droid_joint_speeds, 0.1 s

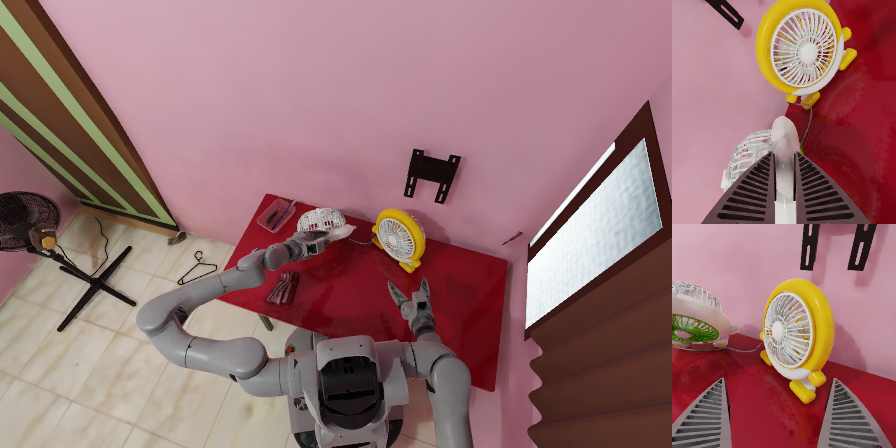R joints -144 3 10 -165 4 -25 6, 349 -264 175, 92 0 -40, 1 -100 3, 119. L joints -12 73 89 -143 -31 40 -16, 538 20 242, 55 -56 -62, -76 -3 -64, 21. Camera -181 22 1410, 55 -4 -83, -11 -99 -3

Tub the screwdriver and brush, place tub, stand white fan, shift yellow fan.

[0.00, 0.00, 0.00, 0.00, 0.00, 0.00, 0.00, 0.01, -0.33, -0.38, -0.13, 0.92, -0.36, -0.22, -1.00, 0.86]
